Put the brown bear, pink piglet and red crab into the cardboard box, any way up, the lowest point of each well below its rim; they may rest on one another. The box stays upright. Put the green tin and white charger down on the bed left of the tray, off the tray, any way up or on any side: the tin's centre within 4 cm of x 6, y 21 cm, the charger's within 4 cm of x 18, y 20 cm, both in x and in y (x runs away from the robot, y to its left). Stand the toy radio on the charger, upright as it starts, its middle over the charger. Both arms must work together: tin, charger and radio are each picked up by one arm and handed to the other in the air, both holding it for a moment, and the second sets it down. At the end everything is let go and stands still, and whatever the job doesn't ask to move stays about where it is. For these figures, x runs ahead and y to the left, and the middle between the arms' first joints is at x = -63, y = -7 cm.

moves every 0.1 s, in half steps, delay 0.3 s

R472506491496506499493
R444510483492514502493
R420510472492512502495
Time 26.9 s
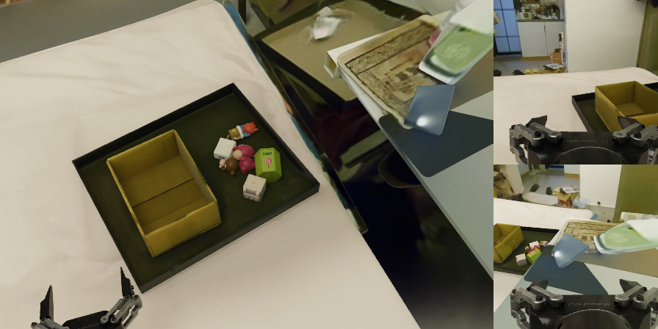C557 R599647365442558557571502570104e673606236 L433687324473528592596501528104e486677171

R445506478496506499500e504466512
R444504480496504499493e507454519
R442514479491512499493
R423512471490512501495
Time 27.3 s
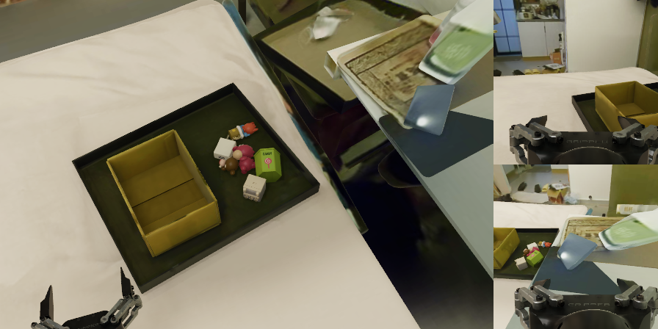C557 R590649362447561559578506563098e672607237 L433687324473528592596501528104e486677171

R447508479494506501500e502472530
R447506479496506499493e501464539
R444514480491512499493
R422510470490510501495
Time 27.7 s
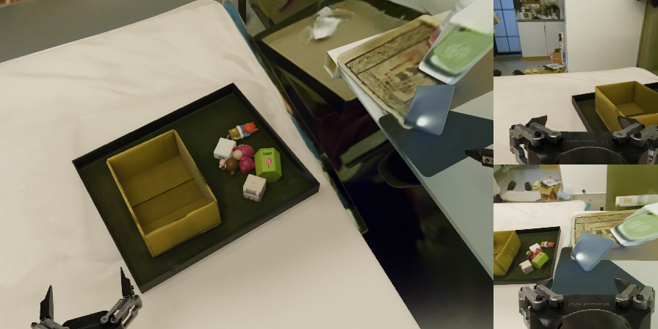C557 R579651359452564560583510555091e673602244 L433687324473528592596501528104e486677171

R451508480494506501500
R448506480496506499493
R441510480493514500493
R420510472492512502495
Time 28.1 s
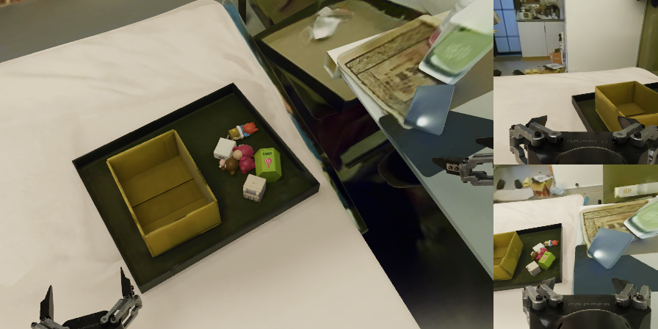C557 R568653355457567560587513548085e672597255 L433687324473528592596501528104e486677171

R451508480494506501500
R451508480494506501492
R443510482493514500493
R425512472490512501495
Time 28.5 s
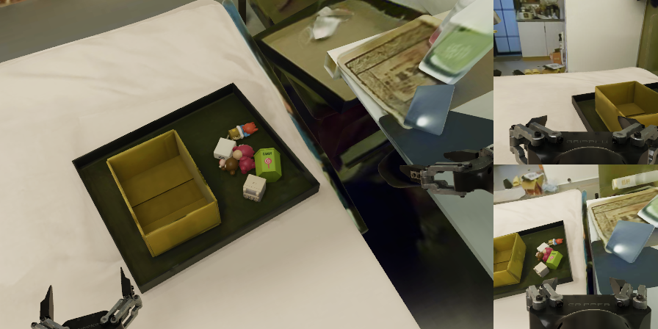C557 R557655351462570560591516539078e668594272 L433687324473528592596501528104e486677171

R452508483493506500500
R454508486496506499492
R443510489493514500492
R427514481490514501495
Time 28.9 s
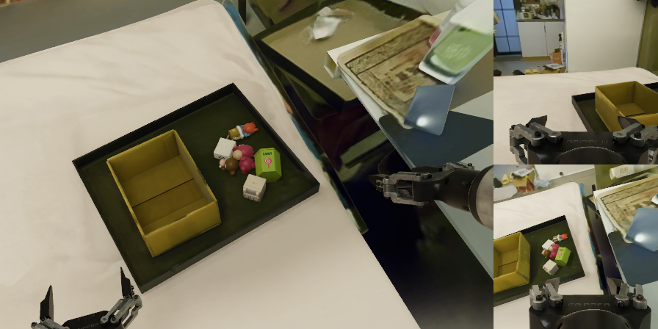C557 R546657347467573559594519530071e659591290 L433687324473528592596501528104e486677171

R453508491494510501500e438500562
R456512498494510501492e436500554
R444520502490516501492
R430524502490516501494
